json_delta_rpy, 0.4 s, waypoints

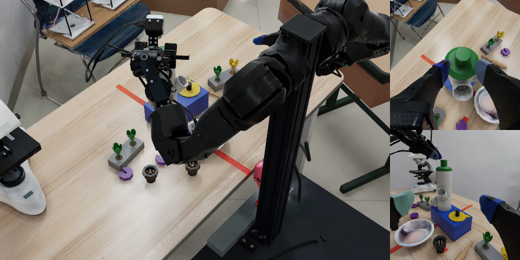R 230 -197 229, 69 69 24, 71 -71 1, 90. L 382 29 285, 50 -69 -52, -81 -59 1, 35. Camera -372 735 1126, 45 -50 -74, -74 -67 0

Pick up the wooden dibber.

{"right": {"position": {"x": -0.1, "y": 0.1, "z": -0.1}}, "left": {"position": {"x": -9.3, "y": 13.5, "z": 12.7}, "rotation": {"roll": 0.2, "pitch": -0.2, "yaw": 0.7}, "grip": 0.36}}
